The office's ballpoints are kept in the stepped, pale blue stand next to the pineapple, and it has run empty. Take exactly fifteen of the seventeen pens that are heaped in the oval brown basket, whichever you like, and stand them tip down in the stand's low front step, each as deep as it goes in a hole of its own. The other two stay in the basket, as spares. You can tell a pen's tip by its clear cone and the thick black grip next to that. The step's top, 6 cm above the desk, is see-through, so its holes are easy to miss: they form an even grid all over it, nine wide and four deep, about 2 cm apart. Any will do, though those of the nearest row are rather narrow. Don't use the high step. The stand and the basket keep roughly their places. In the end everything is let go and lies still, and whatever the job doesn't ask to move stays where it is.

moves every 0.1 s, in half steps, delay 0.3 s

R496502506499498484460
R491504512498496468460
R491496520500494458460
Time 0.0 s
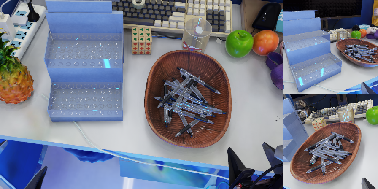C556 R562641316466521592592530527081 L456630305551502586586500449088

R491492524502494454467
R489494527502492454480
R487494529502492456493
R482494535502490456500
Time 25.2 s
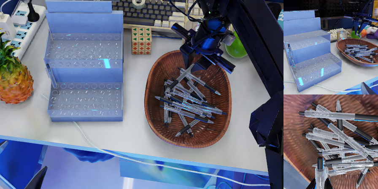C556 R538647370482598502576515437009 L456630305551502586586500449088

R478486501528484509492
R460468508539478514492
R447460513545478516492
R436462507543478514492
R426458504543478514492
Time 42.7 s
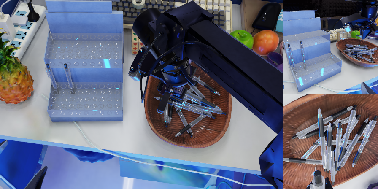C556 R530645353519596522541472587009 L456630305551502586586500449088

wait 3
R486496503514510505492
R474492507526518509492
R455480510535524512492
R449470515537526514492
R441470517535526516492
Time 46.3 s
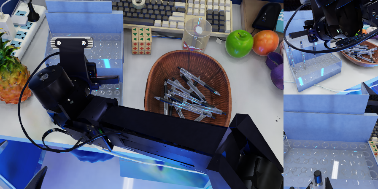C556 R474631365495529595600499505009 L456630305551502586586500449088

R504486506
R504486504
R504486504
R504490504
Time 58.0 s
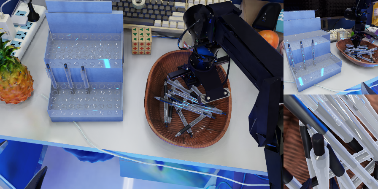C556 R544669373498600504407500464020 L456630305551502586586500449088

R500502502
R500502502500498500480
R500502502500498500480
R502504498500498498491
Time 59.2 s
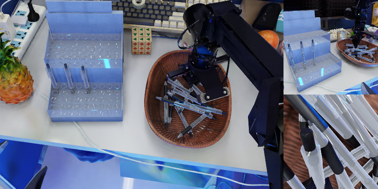C556 R544668374498600503407499463010 L456630305551502586586500449088

R500434498508480502491
R498426500512470505491
R496422502514466505491
R496422502514464505491
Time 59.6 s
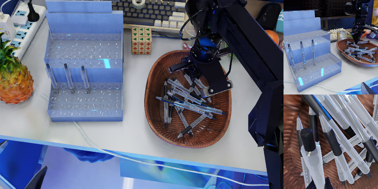C556 R544660374498600505409500458010 L456630305551502586586500449088

R496448500510476504491
R498470498506490502491
R498482500
R496484502
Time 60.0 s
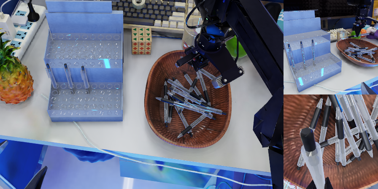C556 R544649374495599510419502441010 L456630305551502586586500449088

R496484502
R496484502
R496488500
R496490500
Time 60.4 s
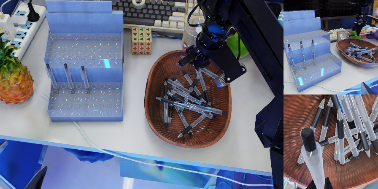C556 R544649374495599511420502441010 L456630305551502586586500449088

R496496500
hold
hold
hold
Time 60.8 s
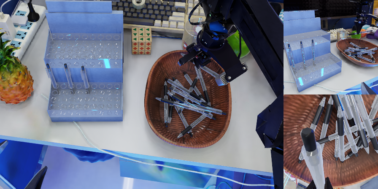C556 R544647374494599512420503440009 L456630305551502586586500449088

hold
R492500500506484500492
R486498497514470499492
R478494499520460497492
R472492503522458497492
R470494500522458495492
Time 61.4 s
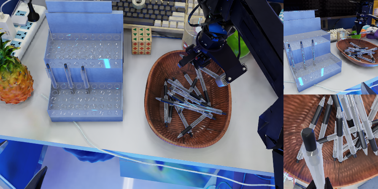C556 R543648373493599514425504434009 L456630305551502586586500449088

R470496496520460493492
R466492494522460491492
R464492490522460491492
R461490486525460489492
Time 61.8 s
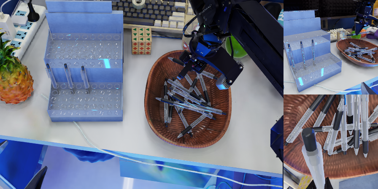C556 R537647371489597523445514418009 L456630305551502586586500449088

R459490484525462489492
R457488484525462487492
R459488484525462487492
R461488484525464485492
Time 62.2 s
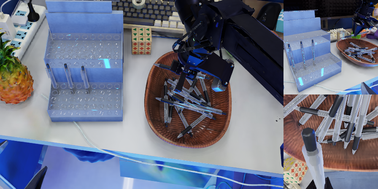C556 R529645366486594533469527409009 L456630305551502586586500449088

R459488484527464485492
R459488484527464483492
R459488484527466483492
R459488488527466481492
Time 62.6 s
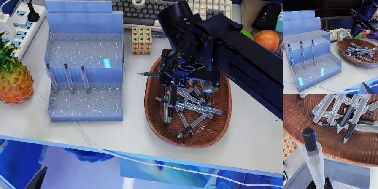C556 R520644361484589542494541409009 L456630305551502586586500449088

R458488490527468481492
R460490492527468481492
R462490494527468479492
R462490500529468479492
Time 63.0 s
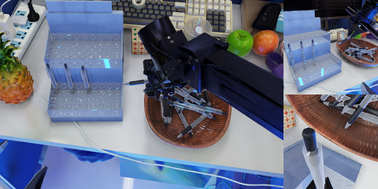C556 R512642356482585550519553418009 L456630305551502586586500449088

R464490502529470477492
R466488506529470477492
R467490510529472477492
R471494513529472475492
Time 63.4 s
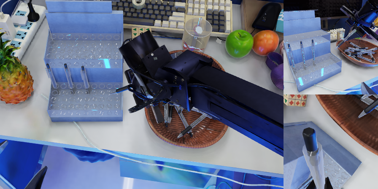C556 R504641354479579558543561433009 L456630305551502586586500449088

R471498515529472473492
R473500517527474473492
R475500517527474473492
R477500519529474471492
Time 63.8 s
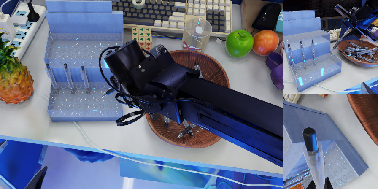C556 R498640354477571566563563454009 L456630305551502586586500449088

R477500519529474471492
R479500521529476471492
R481498521529478471492
R485498519532480470492
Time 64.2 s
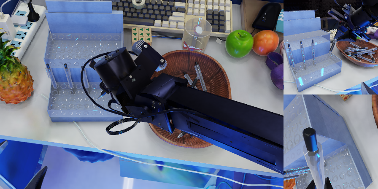C556 R493640356475565572579556477009 L456630305551502586586500449088

R485498519532480470492
R485500519530480469492
R487498519530480469492
R489498517530482467492
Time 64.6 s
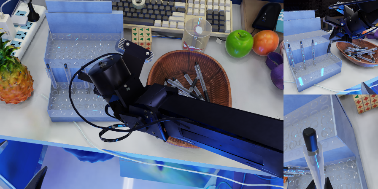C556 R489640358474556579590543499009 L456630305551502586586500449088

R489496517532482468492
R489498517532484468492
R489496517532484468492
R489496517525490475492
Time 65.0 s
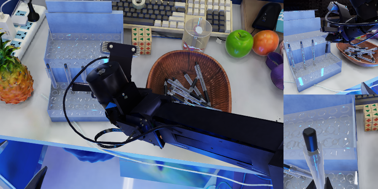C556 R487640360473548583596523518009 L456630305551502586586500449088

R489496517519494481492
R493498514513496489492
R491496516508500494492
R489496517
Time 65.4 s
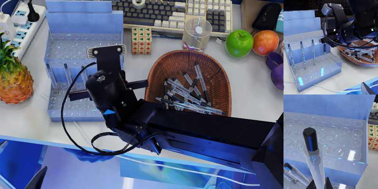C556 R485641362473541587596504529009 L456630305551502586586500449088

R493498516
R497498510
R500498508
R502500506
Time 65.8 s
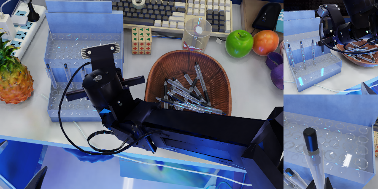C556 R483640364472539588595500530009 L456630305551502586586500449088

R502500506
R502500506
R502500506
R502498506
R500496504
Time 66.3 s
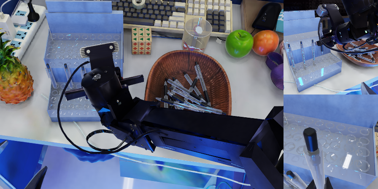C556 R483640364473539588596500530009 L456630305551502586586500449088

R500498504
hold
hold
hold
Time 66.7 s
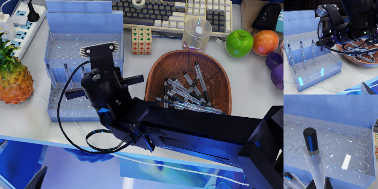C556 R483640365473538588596500529009 L456630305551502586586500449088

hold
R500504504
R500508508
R500514506
R498516502
R496522500
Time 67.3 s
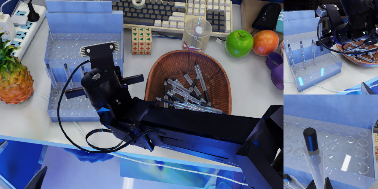C556 R483641366474538589596500528009 L456630305551502586586500449088

R498530500
R500540498
R498544498
R498544500
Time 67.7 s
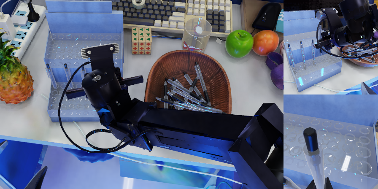C556 R483644367474538589596500528009 L456630305551502586586500449088

R498544500
R498536498
R496530498
R496518498
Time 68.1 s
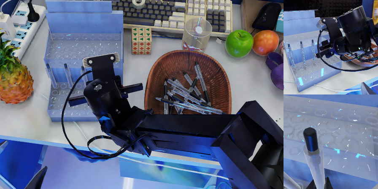C556 R483652367474538589596500528009 L456630305551502586586500449088

R498512498
R498508496498498500514
R498506496498498500513
R500506496498498500509
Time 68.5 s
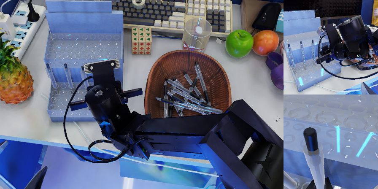C556 R483656367474538589596500528011 L456630305551502586586500449088

R498506496
R498506498
R498504498
R507502488
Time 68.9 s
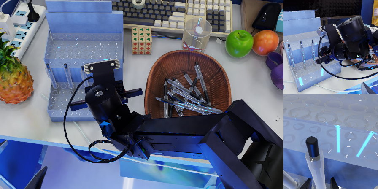C556 R483656367474538589596500528021 L456630305551502586586500449088

R513498481
R527486481
R537476484
R556480497494502498500
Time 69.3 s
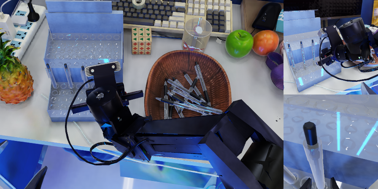C556 R486658364474540588596499529021 L456630305551502586586500449088

R568484507486506493500
R560490507484504491500
R562500509483504489500
R566504509481504489500
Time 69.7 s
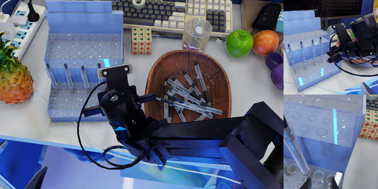C556 R494654364476543587596499527021 L456630305551502586586500449088

R573502514483504489500
R575502518483504489500
R573502520481504489500
R569500518481504489500
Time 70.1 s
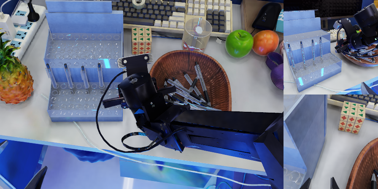C556 R508654367482553583597496524021 L456630305551502586586500449088

R569496520481504489500
R571498520479504487500
R553498513483502489500
R550500511481502489500
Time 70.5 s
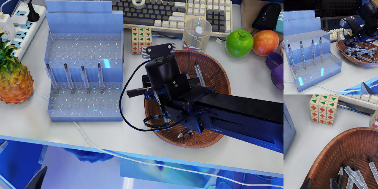C556 R522655371490564576598492520021 L456630305551502586586500449088

R553500513477502487500
R557502513473504485500
R558510507469506482500
R546510502469504484500
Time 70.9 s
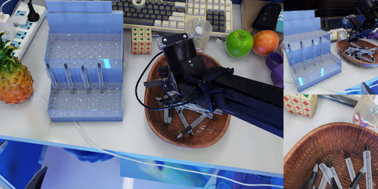C556 R534654376498574567598487518021 L456630305551502586586500449088

R540508498469504484500
R524508493479502489500
R522506491479502489500
R522504497479504489500
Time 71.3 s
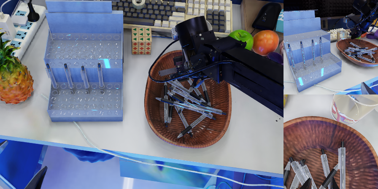C556 R542654378506584554597482517021 L456630305551502586586500449088

R522502497481504489500
R522504493481504489500
R522502493481504487500
R522502493481504487500
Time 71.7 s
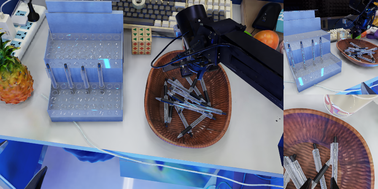C556 R546655379512589543596479517021 L456630305551502586586500449088

R524502491483504489500
R524500491484504491500
R518498493488502491500
R512500493494502494500
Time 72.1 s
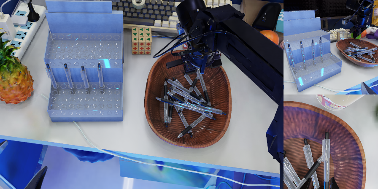C556 R548655379517592535595476518021 L456630305551502586586500449088

R506500492
R504500494
R504498496
R504498496
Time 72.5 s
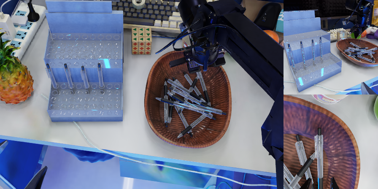C556 R550655379519593531595474517021 L456630305551502586586500449088

R502498496
hold
hold
hold
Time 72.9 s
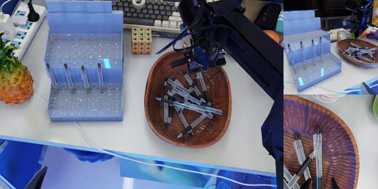C556 R550655379521593530595473517021 L456630305551502586586500449088

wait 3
R494512510
R489522521
R491542528
R497554528
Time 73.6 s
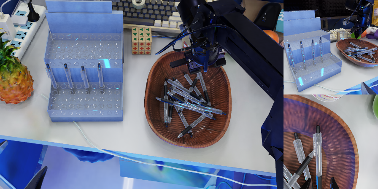C556 R550655379521593531595473517021 L456630305551502586586500449088

R505552524
R509544520
R507532516
R505530512
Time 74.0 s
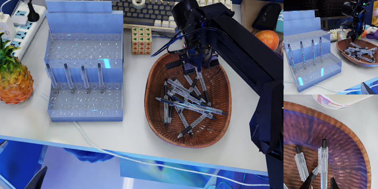C556 R549664383521593530595473518021 L456630305551502586586500449088

R506524508
R504520506
R502514504
R502512502
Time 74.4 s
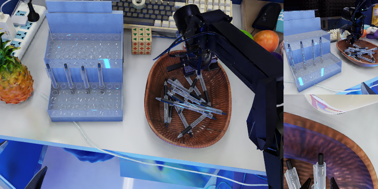C556 R550669386521593531595473517021 L456630305551502586586500449088

R500508500
R500504498
R500504498500500502479
R500504500500500502479
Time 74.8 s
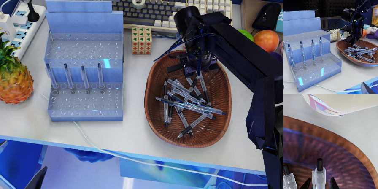C556 R551670387521593531595473517021 L456630305551502586586500449088

R500502502500500502491
R500502500500500502492
R500502500500500502492
R500494500
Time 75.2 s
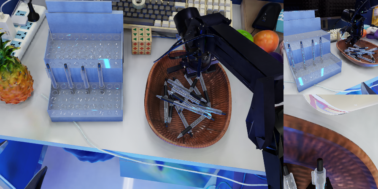C556 R551671386522593530595472517009 L456630305551502586586500449088

R498484500
R498470500
R500460500
R500444498502498502492
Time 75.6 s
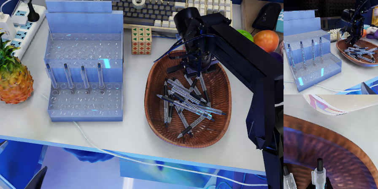C556 R551670386521593530595473517009 L456630305551502586586500449088

R500430498504498502492
R500414500518494509492
R498408500527490513492
R496408508533488518492
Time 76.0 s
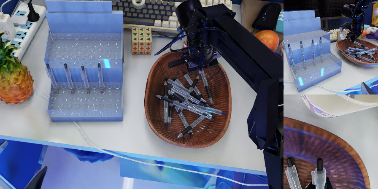C556 R550660386519593533595474517009 L456630305551502586586500449088

R495414512535486518492
R496450510521492511492
R496478510512496507492
R496498504
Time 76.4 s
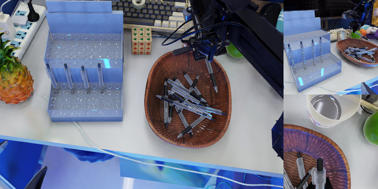C556 R550645386509587548596480520009 L456630305551502586586500449088

R496496502
R498492504
R498492502
R498494502
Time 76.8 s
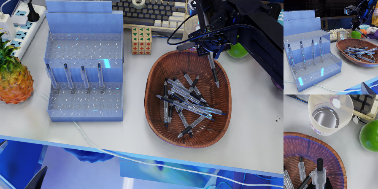C556 R550644387506585552596481520009 L456630305551502586586500449088

hold
hold
hold
R482496493512500503492
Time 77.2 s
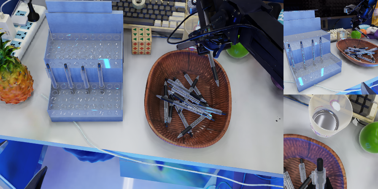C556 R550643387506585553596481520009 L456630305551502586586500449088

R465490486526498507492
R443480483534498510492
R435472483537502512492
R451476487528504509492
R451478485524504507492
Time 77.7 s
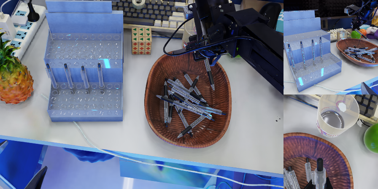C556 R543642383501577564596482520009 L456630305551502586586500449088

R447478479526504507492
R439476473526502509492
R435472473527502511492
R439472475527504511492
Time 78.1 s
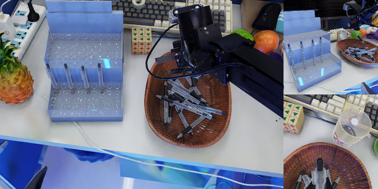C556 R533639379498568574597483518009 L456630305551502586586500449088

R443476475526504509492
R443476475529502512492
R441474475533502514492
R459478486525502511492
